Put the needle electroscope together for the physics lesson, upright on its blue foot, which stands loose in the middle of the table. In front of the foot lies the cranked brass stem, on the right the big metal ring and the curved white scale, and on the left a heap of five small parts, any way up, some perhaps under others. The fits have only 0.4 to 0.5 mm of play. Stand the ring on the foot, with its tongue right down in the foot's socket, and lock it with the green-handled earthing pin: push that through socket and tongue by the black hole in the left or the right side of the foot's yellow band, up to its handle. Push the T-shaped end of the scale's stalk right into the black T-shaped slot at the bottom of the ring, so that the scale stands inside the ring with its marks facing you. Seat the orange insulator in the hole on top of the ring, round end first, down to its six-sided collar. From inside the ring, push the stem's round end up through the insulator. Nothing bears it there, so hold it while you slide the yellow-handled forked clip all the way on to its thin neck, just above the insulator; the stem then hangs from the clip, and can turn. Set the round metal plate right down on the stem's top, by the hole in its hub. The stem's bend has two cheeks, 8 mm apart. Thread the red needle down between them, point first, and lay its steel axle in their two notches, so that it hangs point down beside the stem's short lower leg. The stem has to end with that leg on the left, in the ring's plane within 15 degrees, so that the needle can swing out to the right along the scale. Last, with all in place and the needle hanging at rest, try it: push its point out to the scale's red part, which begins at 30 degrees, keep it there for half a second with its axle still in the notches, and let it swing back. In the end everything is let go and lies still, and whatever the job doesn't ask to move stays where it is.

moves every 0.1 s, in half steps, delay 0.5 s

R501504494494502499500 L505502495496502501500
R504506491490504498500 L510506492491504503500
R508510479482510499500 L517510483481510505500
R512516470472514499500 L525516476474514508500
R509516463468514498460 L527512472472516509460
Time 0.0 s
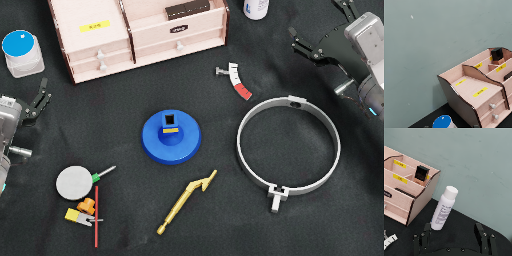C563 R548681384450511586579464550073e616656256 L438685360509512599593536487072e428656217

R511516463468514496460 L530516469470518509460
R509516463468514496461 L530510471472518509460
R509514463470514499480 L529510473472516511475
R509514463470516499492 L529510473470516511487
R509516463468516498500 L529510473470518509500
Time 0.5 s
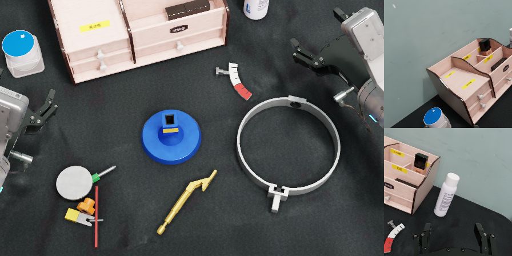C563 R550685379460530586583473548060e617656253 L443689356517531593589536472060e424652216

R506514465468514498500 L529508475472516509500
R506512467468516498500 L529510475472516509500
R506510468468516498500 L529510473472518509500
R504510468469516501500 L527510474472516511500
R505510470469516501500 L527510476472516511500
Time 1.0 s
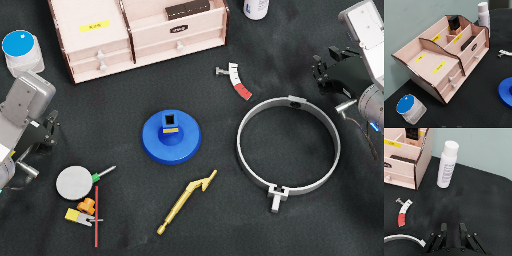C563 R554691369473557578589484542021e615658251 L450693347527558577580532449017e418645218

R506512468467516500500e504486543 L531508475470518509500
R511512472470516497500 L529510477470516509500
R518516465467516494500 L529510477472516509500
R516518464465516494500e509474550 L526510478474516510500
R515514472468514494500e529460556 L523508484478512508500
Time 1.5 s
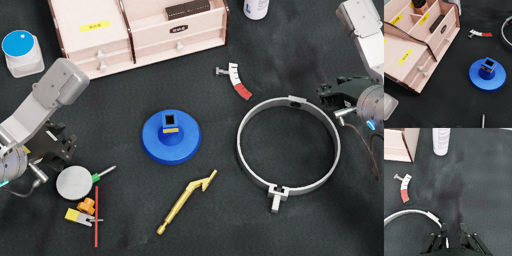C563 R556696358485579559595494532021e606662254 L458697339531579553568521430017e415640227

R511508484481510495500 L516506491485508505500
R514504490487506494500 L511504496491506503500
R510506488487506496500e550430550 L505502497493504503500
R516504493489506496500e535440543 L505502497496502501500
R512504492489504496500 L505502497496502501500
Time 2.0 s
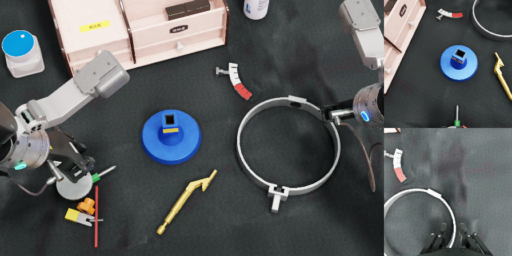C563 R558701349492594535598501519021e610655264 L465701332530592527557505418017e415635239

R507504493491504496500 L505502497
R507504495492504499500
R507504493490506498500
R507502495494504497500e512462522
R506498503
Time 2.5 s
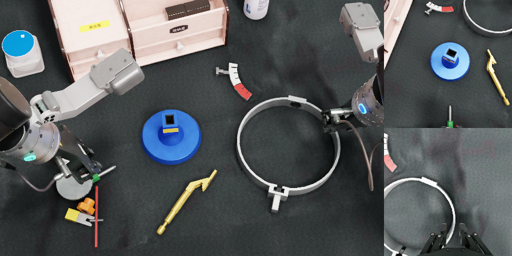C563 R560703345496597523599501514021e619642275 L466702330529594520554501416017e416633243

R504498503
hold
hold
R500508502 L502512502498500500500
R499516504 L505522505
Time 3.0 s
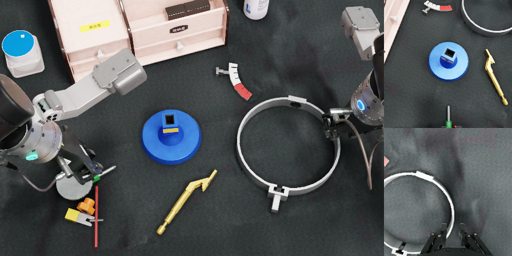C563 R561704344498599517599500510021e621636280 L467702330529594519554501416017e416633244

R501532504 L511538508498502502500
R498544502500500502500e501488508 L514552511496502501500
R498542500e502484511 L515552507
R509528508 L511544506
R505520507500500498488 L508530503
R500516502500500500488 L506522501
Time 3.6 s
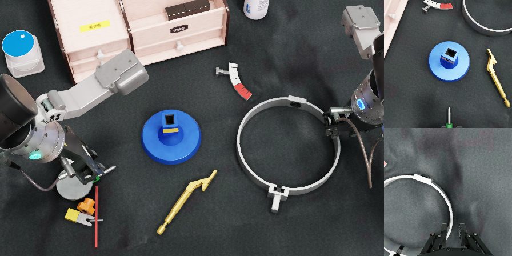C563 R561706345498598518599500510021e621635280 L467706331528594518553500415017e418634246

R498510500500500500493 L504512501500500500492
R498508498e500486510 L502508498500500500492
R498506498500500500492e502486511 L502504498500500500487
R504500503500500498492 L500504500500500500491
hold
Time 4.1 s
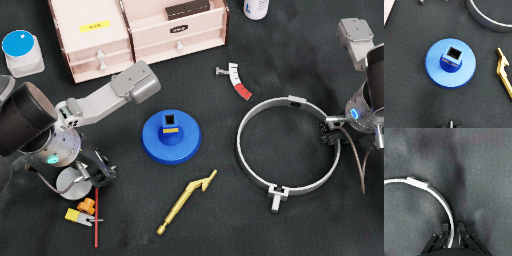C563 R561713346497598518599501510009e620634282 L470715333528594517553499415017e422638249

hold
hold
hold
hold
hold
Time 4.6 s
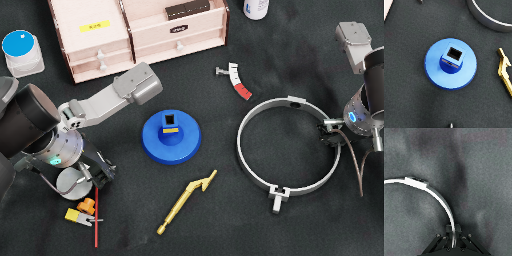C563 R561715346498598518600500510004e620633282 L470715333528594516553499415004e423638249

hold
R500492500 L502502498
R500486500 L507502497
R502468502 L518502493
R504452503 L526500490
R503454505e515468509 L530498489
R503464505e512468510 L528496491
R508480503 L521488494
R506492503 L515480497
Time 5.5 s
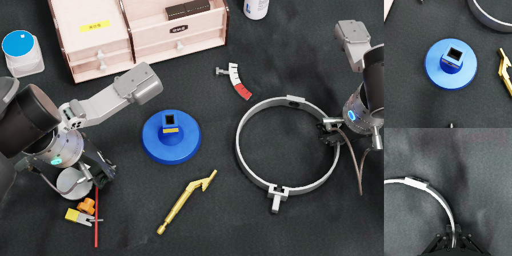C563 R560712345498599517600501510004e621632283 L471715333528595517554499416004e423639249

R504500501 L497476508
L480474519
R504500501e505484507 L457482535
R504500501e505480507 L446490543502500500497
R506498503 L441496548504498501497
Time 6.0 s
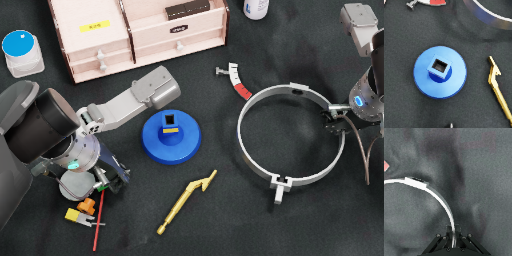C563 R560705346497598518599501510004e623627285 L477714331528595516553499415004e424639249

L443498549
L466498531
L473500524
L473506526
Re503484507 L474512522
